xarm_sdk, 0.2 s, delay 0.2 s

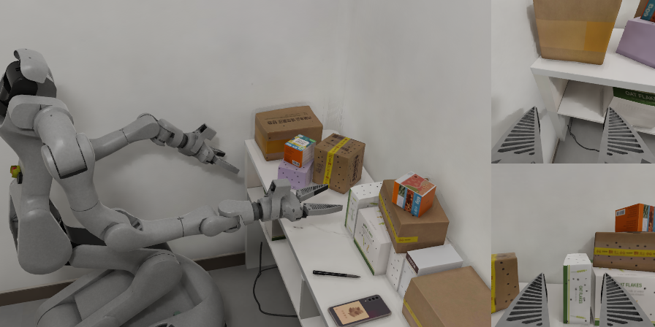R 614 -325 156, 98 -19 -1, -19 -98 1, 101. L 517 220 -12, 77 -2 -63, -2 -100 0, 119. Base. Camera -287 -1488 1275, 38 73 -56, 89 -46 0
right.set_servo_cartesian([614.0, -325.4, 155.7, 148.3, -89.0, 21.0])
right.set_gripper_position(716)
left.set_servo_cartesian([517.0, 220.2, -11.5, 179.9, -50.8, -1.0])
left.set_gripper_position(844)
base.move(0.0, 0.0, 0.0)

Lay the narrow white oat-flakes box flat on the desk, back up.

right.set_servo_cartesian([613.5, -332.3, 155.6, 142.5, -89.3, 26.1])
right.set_gripper_position(725)
left.set_servo_cartesian([516.7, 220.2, -11.7, 179.9, -50.9, -1.0])
